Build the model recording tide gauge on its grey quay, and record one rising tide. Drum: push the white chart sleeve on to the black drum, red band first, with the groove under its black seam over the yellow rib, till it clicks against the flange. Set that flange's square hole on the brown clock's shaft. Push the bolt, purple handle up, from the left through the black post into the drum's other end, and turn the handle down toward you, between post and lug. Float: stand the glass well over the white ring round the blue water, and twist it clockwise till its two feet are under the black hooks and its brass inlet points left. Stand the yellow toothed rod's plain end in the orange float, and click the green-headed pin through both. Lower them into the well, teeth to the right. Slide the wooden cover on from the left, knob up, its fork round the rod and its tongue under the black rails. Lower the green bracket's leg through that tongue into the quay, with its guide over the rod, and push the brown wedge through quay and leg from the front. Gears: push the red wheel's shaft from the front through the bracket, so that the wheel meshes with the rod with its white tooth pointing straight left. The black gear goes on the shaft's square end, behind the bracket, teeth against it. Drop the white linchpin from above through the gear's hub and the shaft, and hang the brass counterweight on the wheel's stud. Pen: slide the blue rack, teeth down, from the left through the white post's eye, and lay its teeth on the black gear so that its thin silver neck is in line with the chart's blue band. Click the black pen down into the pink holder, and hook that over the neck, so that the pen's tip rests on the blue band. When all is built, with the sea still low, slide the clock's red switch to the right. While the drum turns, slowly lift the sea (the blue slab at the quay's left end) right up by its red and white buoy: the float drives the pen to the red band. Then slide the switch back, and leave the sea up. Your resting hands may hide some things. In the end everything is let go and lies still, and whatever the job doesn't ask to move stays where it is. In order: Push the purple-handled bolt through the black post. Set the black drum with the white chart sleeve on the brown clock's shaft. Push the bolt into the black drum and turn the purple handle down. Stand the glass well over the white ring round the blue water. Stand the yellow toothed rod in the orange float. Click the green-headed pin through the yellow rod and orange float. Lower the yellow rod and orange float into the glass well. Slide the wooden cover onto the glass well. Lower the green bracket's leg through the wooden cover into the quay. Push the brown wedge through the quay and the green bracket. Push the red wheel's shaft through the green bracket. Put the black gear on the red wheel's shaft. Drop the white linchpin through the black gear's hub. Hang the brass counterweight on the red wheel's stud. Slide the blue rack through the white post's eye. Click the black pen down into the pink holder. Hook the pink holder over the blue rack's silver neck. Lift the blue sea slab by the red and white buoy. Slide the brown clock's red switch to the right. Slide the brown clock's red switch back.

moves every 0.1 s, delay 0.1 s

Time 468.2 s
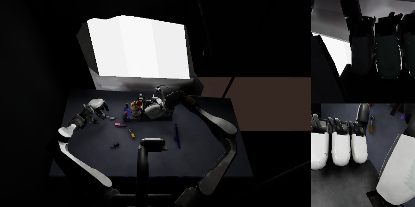C556 R493733410476577559582483555058 L424774415585552509491499600030

R512487543475522519500 L502513488495495498500
R514487546475522520500 L503506494
R518490549477523521500 L501501498
R520492551480524521500
R519496543485520517500
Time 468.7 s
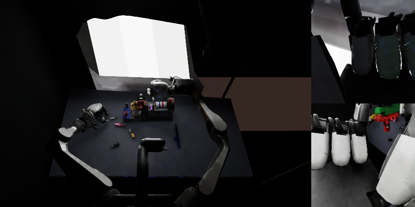C556 R504727432465588534594532514058 L424779411586551511484505599030

R515498535490517514500
R503500517495508508500
R494501504
R489501498
R489501497
